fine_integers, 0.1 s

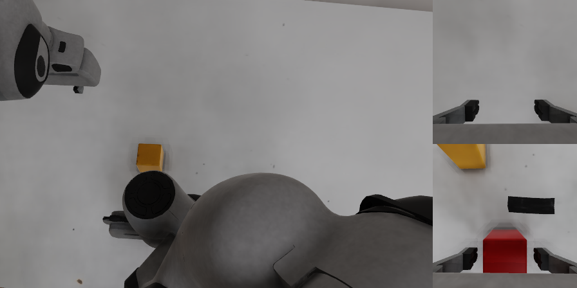R 297 36 37, -1 -1 -100, -2 -100 1, 77. L 569 283 107, -1 0 -100, 0 -100 0, 77. Camera 140 -59 898, 38 2 -93, 5 -100 0
29707,3589,3736,31363,-260,-125,7742,56892,28281,10725,31408,25,-107,7723

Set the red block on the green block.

29810,3550,2946,31360,-265,-12,3784,56870,28304,10732,31417,38,-131,7751
